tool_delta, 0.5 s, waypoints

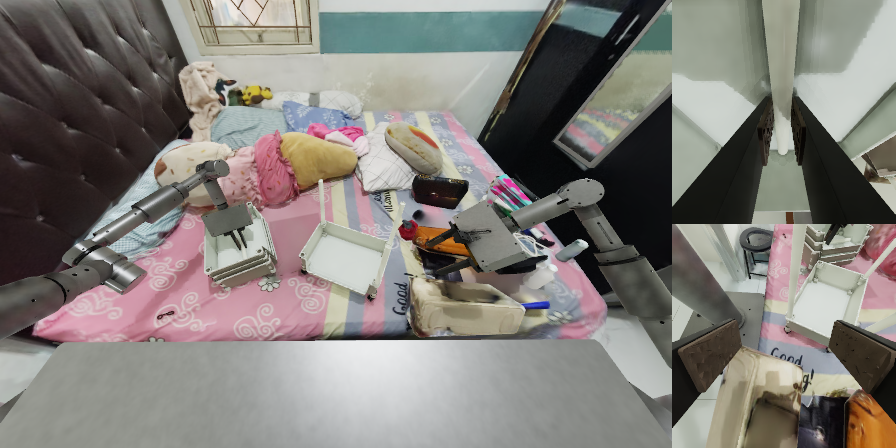R 266 481 306, -71 70 -4, -6 0 100, 77. L -364 690 490, 22 91 -36, 92 -7 39, 14. Base. Head 0 49. Camera 774, 0 75 66, 100 0 0

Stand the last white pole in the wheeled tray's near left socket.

R500500500500500500501 L455510407500502502494 E500500
